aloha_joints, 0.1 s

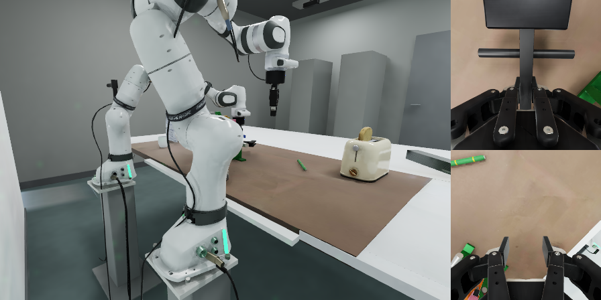R joints -9 -28 17 -130 9 102 62, 402 -310 272, 0 0 -100, -82 -57 0, 48. L joints -23 29 -6 -94 3 124 31, 628 136 60, 1 -2 -100, -84 -54 0, 17. Camera -346 -914 327, 62 75 -22, 77 -64 0
[-0.399, 0.499, -0.111, -1.636, 0.044, 2.160, 0.548, 0.20, -0.151, -0.488, 0.291, -2.268, 0.150, 1.789, 1.079, 0.55]

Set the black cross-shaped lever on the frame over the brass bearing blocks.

[-0.392, 0.489, -0.115, -1.648, 0.032, 2.177, 0.559, 0.00, -0.151, -0.488, 0.291, -2.268, 0.150, 1.789, 1.079, 0.55]
